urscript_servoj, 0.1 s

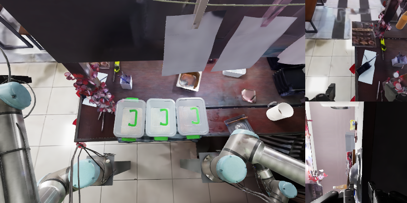R joints -39 -31 123 -94 -55 91, 137 -620 3, 96 27 -4, -3 -1 -100, 30. L joints 110 -114 107 -109 -99 -163, 366 557 523, 46 -1 -89, 0 -100 1, 88. Camera 47 20 1094, 35 0 -94, -2 -100 0
servoj([-0.6794, -0.5436, 2.1381, -1.6353, -0.9562, 1.5948]) # right
rq_move(168) # right
servoj([1.9151, -1.9952, 1.8702, -1.8998, -1.7320, -2.8370]) # left
rq_move(0) # left

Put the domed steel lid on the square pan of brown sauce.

servoj([-0.6695, -0.5390, 2.1420, -1.6373, -0.9465, 1.5897]) # right
rq_move(170) # right
